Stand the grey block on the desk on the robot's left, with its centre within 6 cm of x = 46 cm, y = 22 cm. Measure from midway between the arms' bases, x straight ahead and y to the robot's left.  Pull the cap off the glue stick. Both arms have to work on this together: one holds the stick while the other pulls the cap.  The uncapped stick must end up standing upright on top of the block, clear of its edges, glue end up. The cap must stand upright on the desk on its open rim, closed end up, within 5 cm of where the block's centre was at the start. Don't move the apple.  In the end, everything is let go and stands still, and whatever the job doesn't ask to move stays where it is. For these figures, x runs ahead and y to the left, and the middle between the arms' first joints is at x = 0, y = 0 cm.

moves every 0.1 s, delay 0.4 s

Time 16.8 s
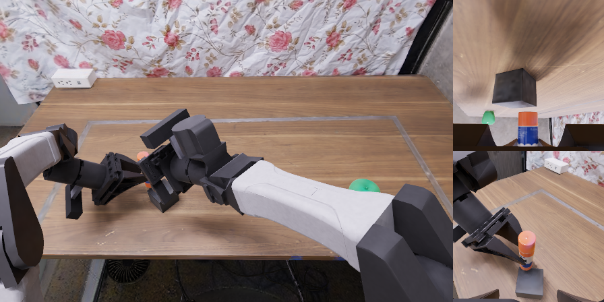C547 R466626352430547554561501579074 L453636361566570527463499593023

R511483494502497502500 L508491492
R510486495502497502500 L506492493
R510489495501497501500 L505492494
R511490495 L505492494
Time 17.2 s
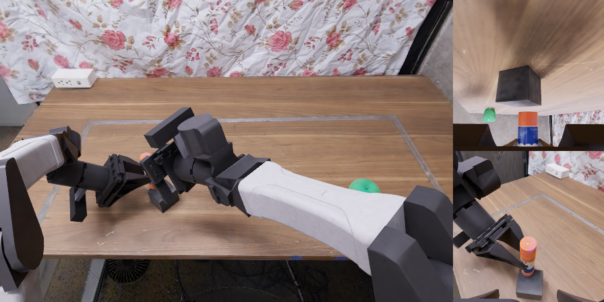C547 R467624352428544554560501580074 L456636360568568527462500593023

R511489496 L505492494
R511489496 L504493495
R508490497 L503496497
R505494497 L501500498
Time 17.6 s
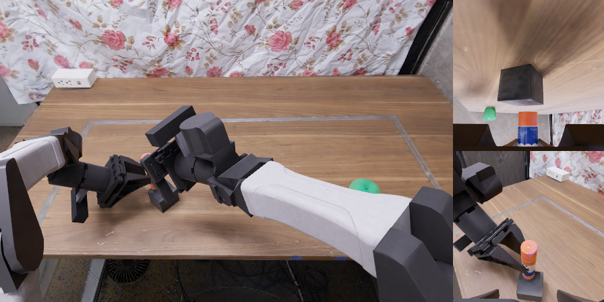C547 R467623351427543553560501580074 L456636360569567527462501593023

R502501497
R501505498
R501504499
R500502500
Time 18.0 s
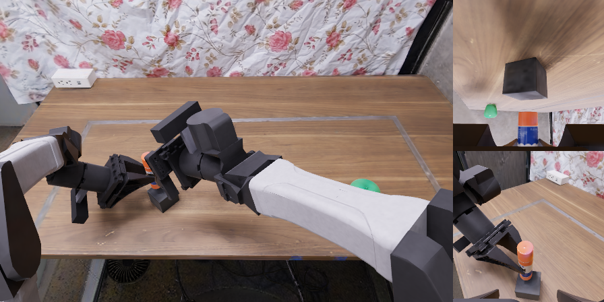C547 R469619351426542553559501581074 L457633359569567528462501592023

hold
hold
R490502507500501501500
R479502514501501501500
